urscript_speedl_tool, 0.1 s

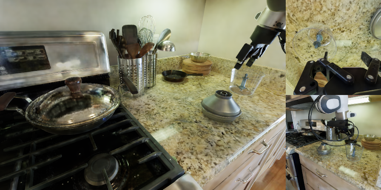R 428 176 591, -14 97 22, -87 -2 -49, 88. Camera 317, 0 46 89, 100 1 0

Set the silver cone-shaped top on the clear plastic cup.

speedl(in_tool([0.037, 0.145, 0.006, 0.00, -0.07, 0.01]), a=5)
rq_move(1)
